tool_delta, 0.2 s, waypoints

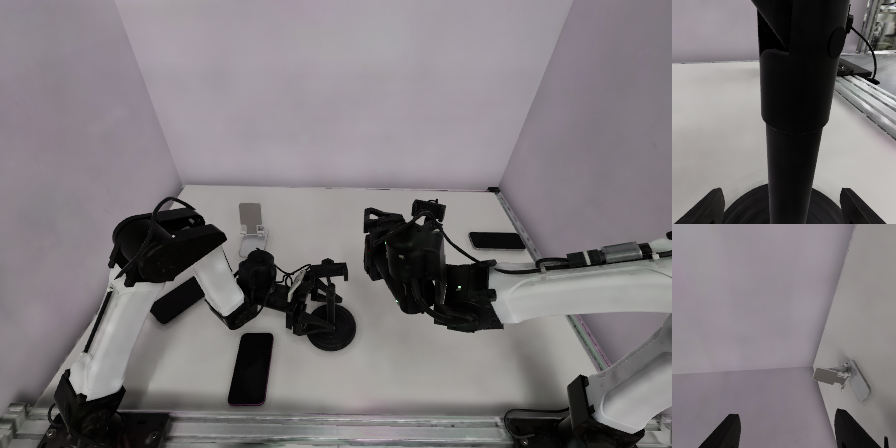R 68 395 448, -25 14 96, 7 99 -13, 57. L -3 604 402, 97 10 -24, -24 -2 -97, 70. Camera 661, 0 66 75, 100 -1 0

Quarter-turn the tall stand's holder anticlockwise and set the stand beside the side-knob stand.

R500500500500500500499 L501501500499500500459
